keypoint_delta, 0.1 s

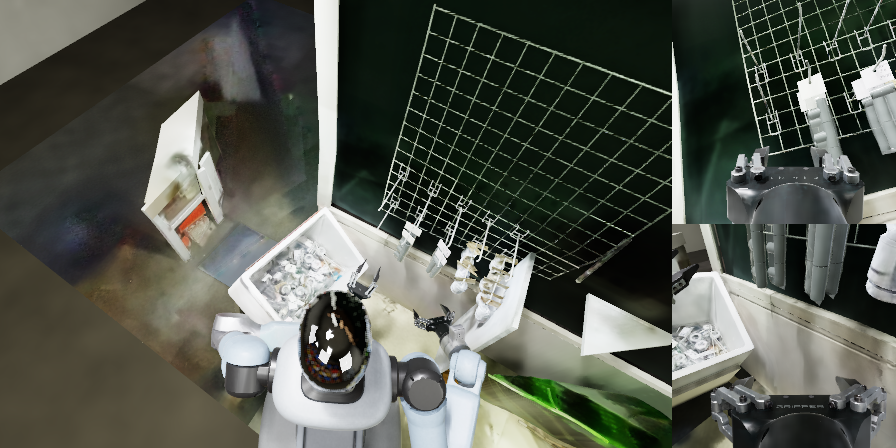R 348 1265 393, -18 58 80, 98 2 20, 104. L 144 1160 511, 48 -30 82, 87 26 -42, 56. Camera 1821, 1 86 51, 100 -1 0

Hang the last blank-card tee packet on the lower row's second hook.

done
